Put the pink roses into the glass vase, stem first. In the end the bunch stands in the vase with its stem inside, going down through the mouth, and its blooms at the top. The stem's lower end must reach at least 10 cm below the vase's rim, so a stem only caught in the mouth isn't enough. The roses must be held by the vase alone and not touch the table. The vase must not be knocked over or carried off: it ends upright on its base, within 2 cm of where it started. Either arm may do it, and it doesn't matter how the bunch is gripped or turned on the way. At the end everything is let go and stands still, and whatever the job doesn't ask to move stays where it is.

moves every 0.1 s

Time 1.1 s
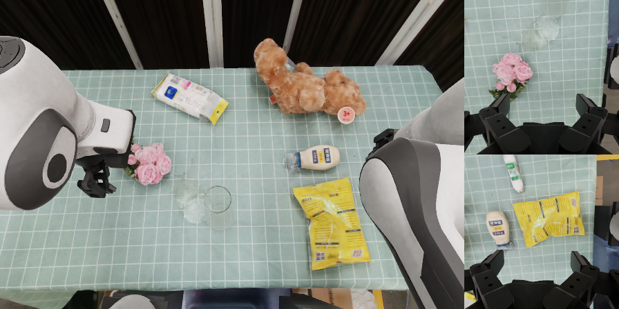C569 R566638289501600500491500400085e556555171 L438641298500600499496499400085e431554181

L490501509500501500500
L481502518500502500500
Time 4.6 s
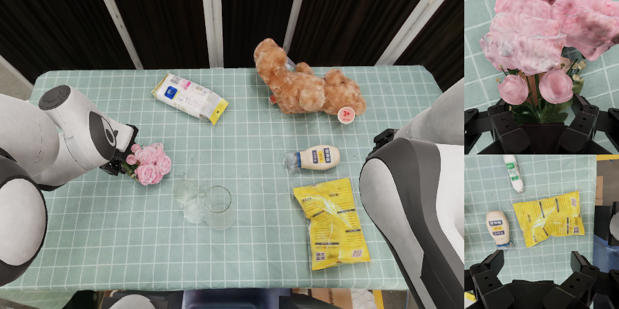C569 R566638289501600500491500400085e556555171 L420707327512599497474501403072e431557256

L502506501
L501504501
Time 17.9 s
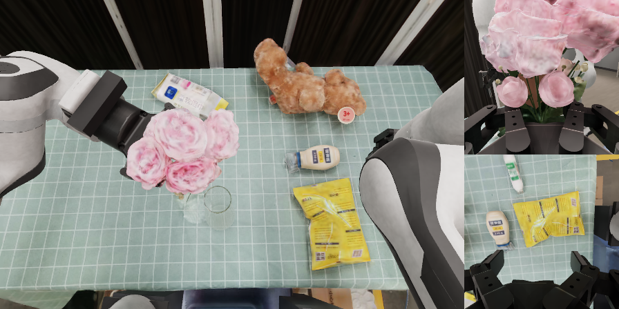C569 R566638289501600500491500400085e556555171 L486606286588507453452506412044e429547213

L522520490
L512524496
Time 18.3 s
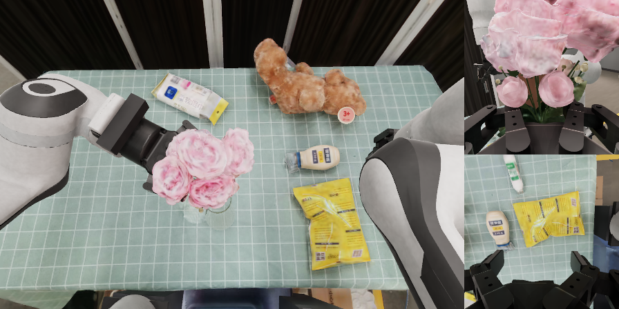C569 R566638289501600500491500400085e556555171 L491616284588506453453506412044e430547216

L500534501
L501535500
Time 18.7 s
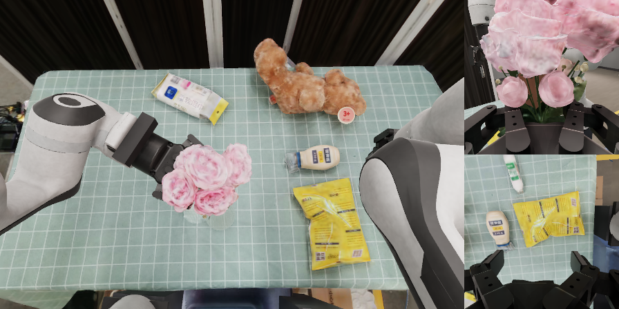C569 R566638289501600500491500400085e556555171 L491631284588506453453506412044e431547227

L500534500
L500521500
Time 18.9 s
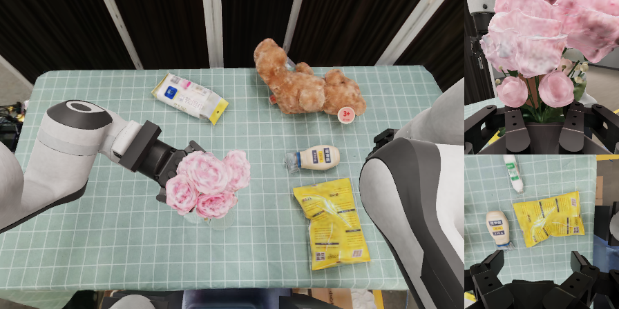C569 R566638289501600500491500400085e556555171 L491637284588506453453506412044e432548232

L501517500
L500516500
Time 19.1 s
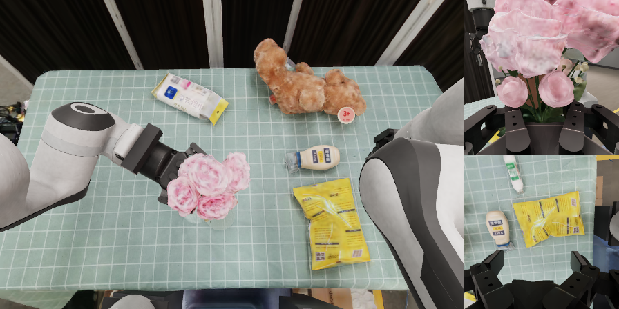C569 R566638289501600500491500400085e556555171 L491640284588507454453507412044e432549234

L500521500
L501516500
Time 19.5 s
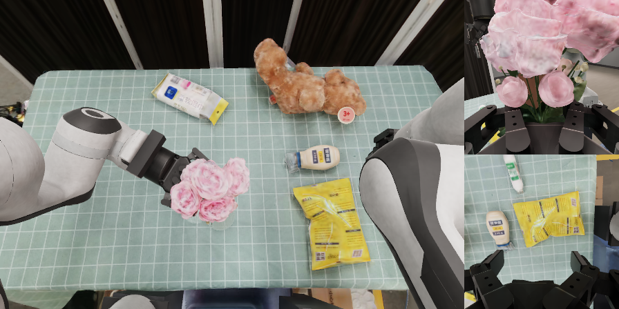C569 R566638289501600500491500400085e556555171 L491646284588507453453506412044e433550239

L500509500
L500509500
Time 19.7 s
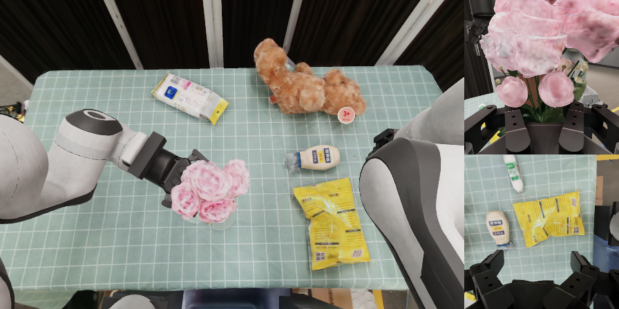C569 R566638289501600500491500400085e556555171 L491648284588506454453506412044e433550241

L500508500
L501508500
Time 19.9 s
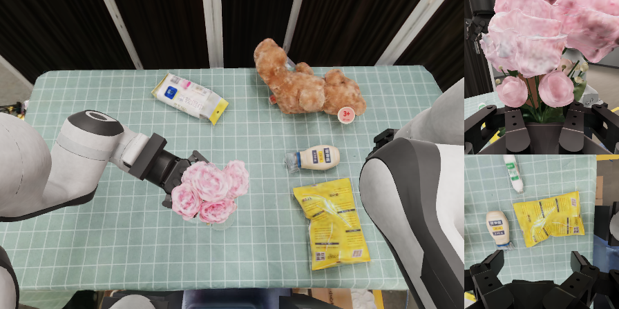C569 R566638289501600500491500400085e556555171 L491649284588506454453506412044e433551242

L501508500
L501505500
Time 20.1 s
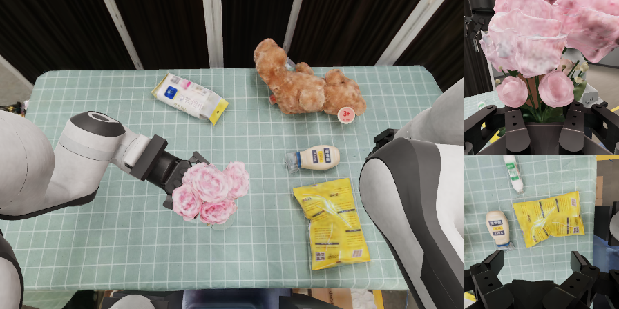C569 R566638289501600500491500400085e556555171 L491650284588506453453506412044e434551243

L500502501
hold
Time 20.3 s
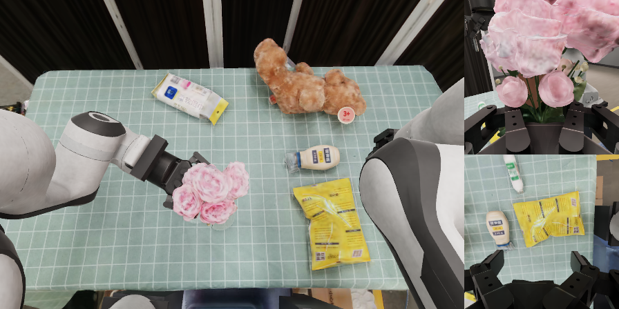C569 R566638289501600500491500400085e556555171 L491651284588507453453507412044e434551243

hold
hold
hold
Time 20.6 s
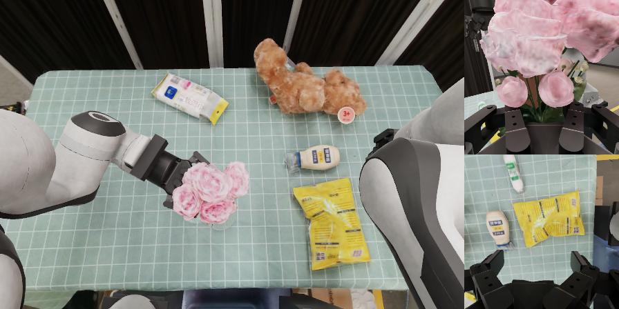C569 R566638289501600500491500400085e556555171 L491651284588507453453507412044e434551243

L500501500500500500540
L499500500500500500540
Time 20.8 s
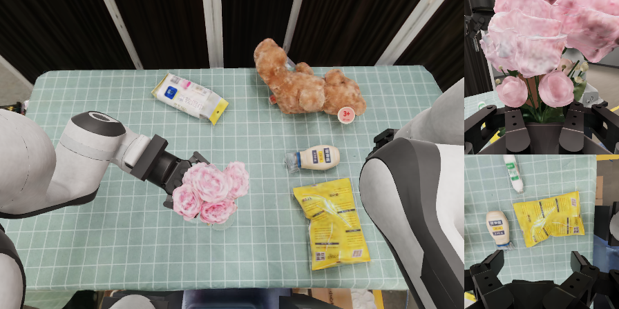C569 R566638289501600500491500400085e556555171 L491651284588507453453506412048e434551243

L499500501500500500540
L498500501500500500533
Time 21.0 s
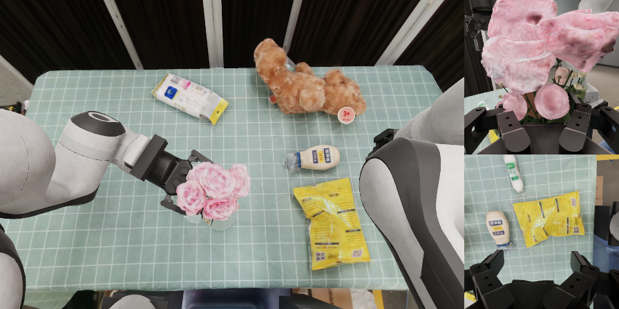C569 R566638289501600500491500400085e556555171 L491651284588507454453507412065e434551243

L495500502500500500524
L493500503500500500515
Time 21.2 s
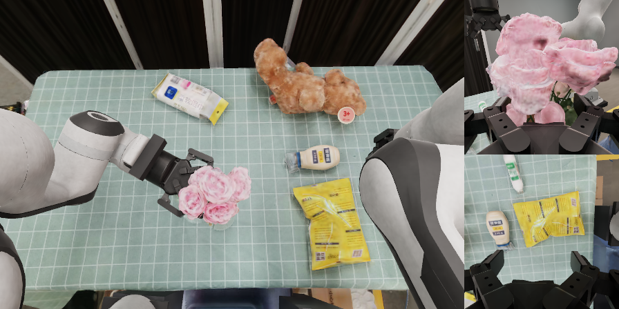C569 R566638289501600500491500400085e556555171 L490651285588507454453506412082e433551244

L482500510500500500506
L473500515
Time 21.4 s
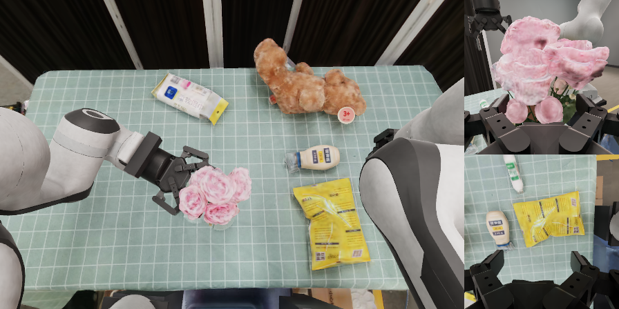C569 R566638289501600500491500400085e556555171 L486651287588507454453506412085e432552245

L462499521
L459498522
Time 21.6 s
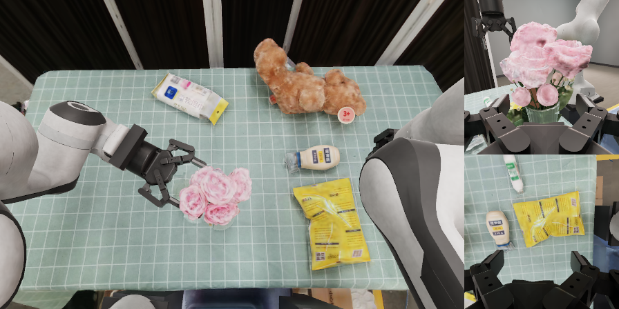C569 R566638289501600500491500400085e556555171 L478651291589507454454506412085e431553249

L462497520
L467497518
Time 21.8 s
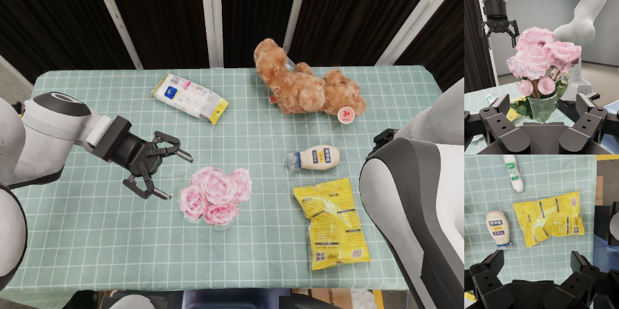C569 R566638289501600500491500400085e556555171 L470650296589507454454506412085e429555252

L478498512
L485498508
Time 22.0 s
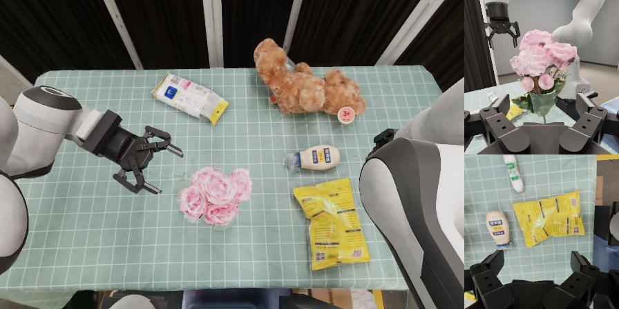C569 R566638289501600500491500400085e556555171 L466649298588507454453506412085e428556254

L494499503
L497500501
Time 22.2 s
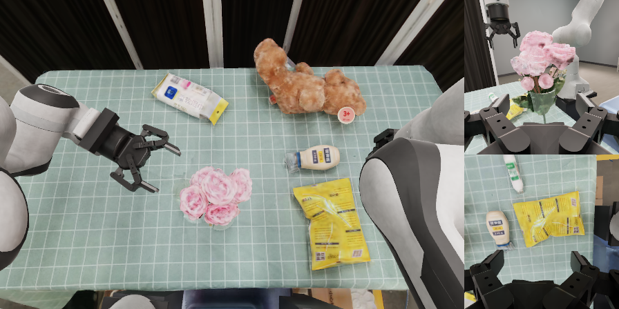C569 R566638289501600500491500400085e556555171 L465649298588507454453506412085e428556254

hold
hold
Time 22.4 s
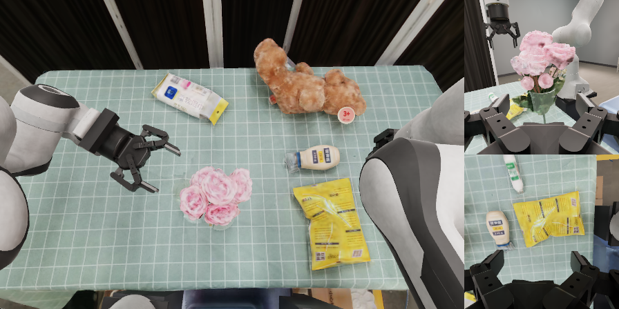C569 R566638289501600500491500400085e556555171 L465649298588507454453506412085e427556254

hold
hold
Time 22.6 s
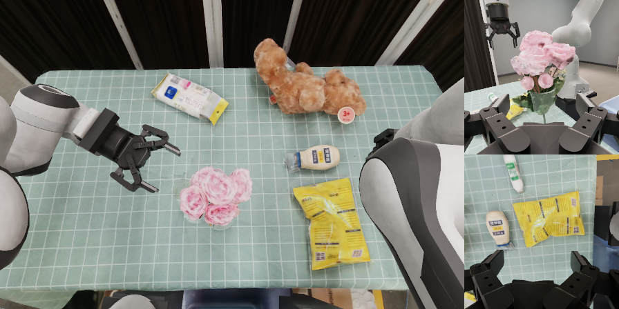C569 R566638289501600500491500400085e556555171 L465649298588507454453506412085e427556255

hold
hold
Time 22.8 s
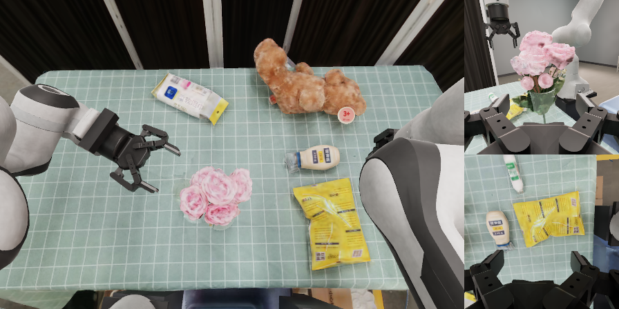C569 R566638289501600500491500400085e556555171 L465649298588507454453506412085e427556255

hold
hold
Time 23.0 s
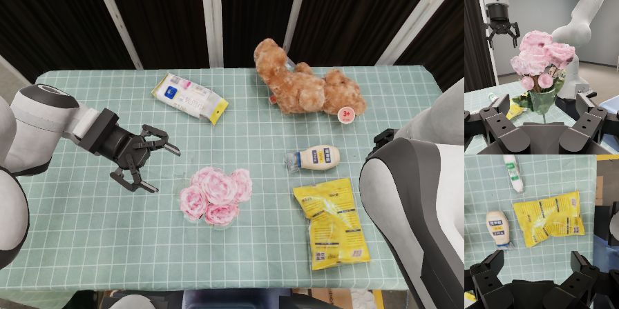C569 R566638289501600500491500400085e556555171 L465649298588507454453506412085e427556255

hold
hold
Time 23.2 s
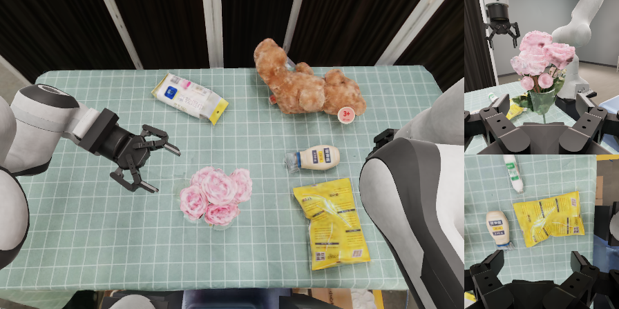C569 R566638289501600500491500400085e556555171 L465649298588507454453506412085e427556255

hold
hold
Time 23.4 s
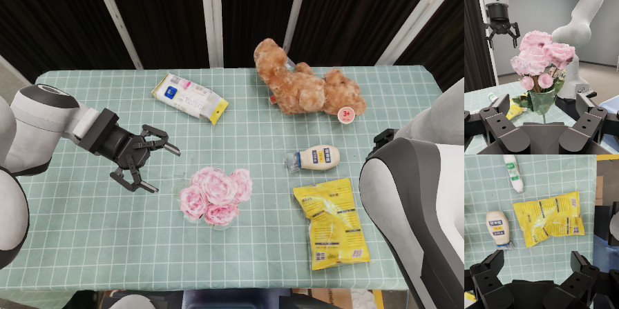C569 R566638289501600500491500400085e556555171 L465649298588507454453506412085e427556255

done
